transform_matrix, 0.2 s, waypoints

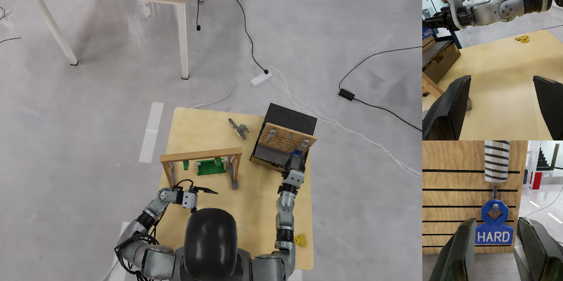R 380 -293 146, 96 -28 8, -28 -96 1, 37. L 205 4 116, -5 -99 -11, -96 8 -26, 58. Camera 9 22 1073, 42 1 -91, 7 -100 2
right matrix: -0.079 -0.281 0.956 0.380 0.031 -0.960 -0.279 -0.293 0.996 0.007 0.085 0.146; gripper: 0.037
left matrix: -0.269 -0.962 -0.050 0.205 -0.091 0.078 -0.993 0.004 0.959 -0.263 -0.108 0.116; gripper: 0.058

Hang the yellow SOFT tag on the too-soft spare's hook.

right matrix: -0.074 -0.279 0.957 0.375 0.027 -0.960 -0.278 -0.288 0.997 0.005 0.078 0.144; gripper: 0.036
left matrix: -0.269 -0.962 -0.050 0.205 -0.091 0.077 -0.993 0.005 0.959 -0.263 -0.109 0.116
